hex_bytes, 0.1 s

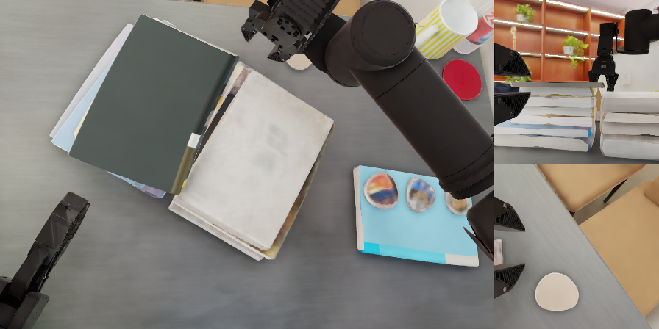R 201 681 408, 3 95 30, 85 14 -51, 41. L -69 619 109, 42 0 91, 0 100 0, 21. Camera 733, 23 94 27, 97 -24 0

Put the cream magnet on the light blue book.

82984081C7CB7C082950F800800800800800800CCD
